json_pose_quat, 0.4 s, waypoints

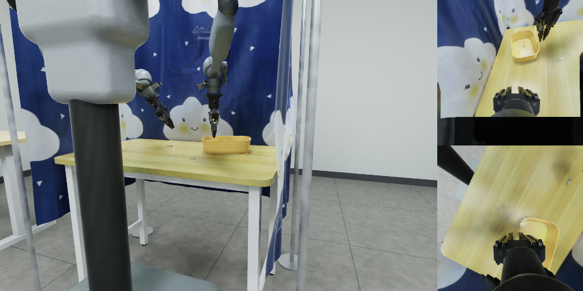R 509 -164 94, 0 0 -100, 87 50 0, 20. L 606 114 115, 25 -47 -85, -97 -19 -18, 26. Camera -587 -595 265, 92 34 -18, 35 -94 -1
{"right": {"position": [0.509, -0.164, 0.094], "rotation": [0.002, -0.500, -0.866, -0.001], "gripper": 0.020}, "left": {"position": [0.606, 0.114, 0.115], "rotation": [0.100, 0.727, -0.629, 0.257], "gripper": 0.026}}

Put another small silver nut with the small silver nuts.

{"right": {"position": [0.576, -0.194, 0.082], "rotation": [0.001, -0.502, -0.865, 0.000], "gripper": 0.021}, "left": {"gripper": 0.027}}
